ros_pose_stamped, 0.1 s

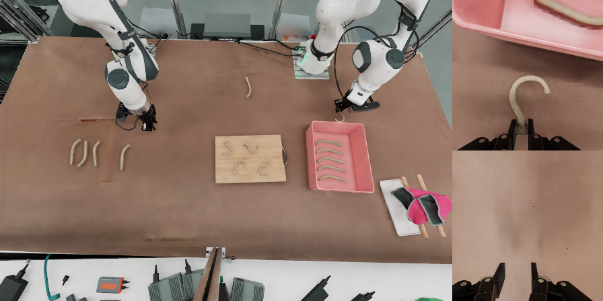R 415 -334 50, 0 -2 -100, -100 9 0, 35. L 316 601 58, -1 0 -100, 15 -99 -1, 17. Camera 839 27 932, -32 0 -95, -1 100 0
right_pose: {position: {x: 0.4146, y: -0.3343, z: 0.0498}, orientation: {x: 0.675, y: -0.738, z: 0.008, w: 0.010}}
right_gripper: {position: 0.0353}
left_pose: {position: {x: 0.3163, y: 0.6008, z: 0.0583}, orientation: {x: -0.997, y: -0.076, z: 0.003, w: 0.002}}
left_gripper: {position: 0.0175}

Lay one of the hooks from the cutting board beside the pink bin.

right_pose: {position: {x: 0.4411, y: -0.3712, z: 0.0598}, orientation: {x: 0.605, y: -0.796, z: 0.002, w: 0.001}}
left_pose: {position: {x: 0.3169, y: 0.6050, z: 0.0277}, orientation: {x: -0.996, y: -0.089, z: -0.001, w: -0.001}}
left_gripper: {position: 0.0000}
